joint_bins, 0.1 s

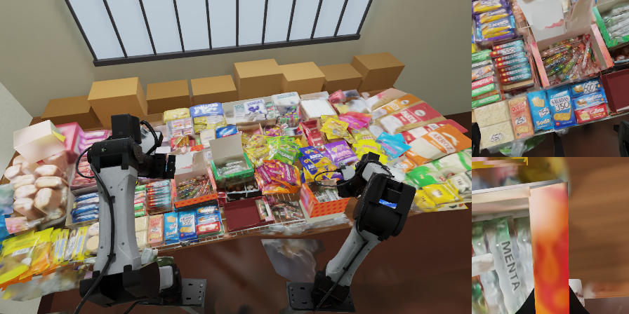R joints -27 117 80 -44 -9 -34, 379 -404 126, 22 6 -97, 13 -99 -3, 11. L joints 12 76 98 -83 6 11, 277 282 416, 49 0 -87, 0 -100 0, 98. Camera -122 31 971, 63 2 -78, 3 -100 0

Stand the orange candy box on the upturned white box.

128 129 128 129 128 129 115 128 128 128 128 128 128 255
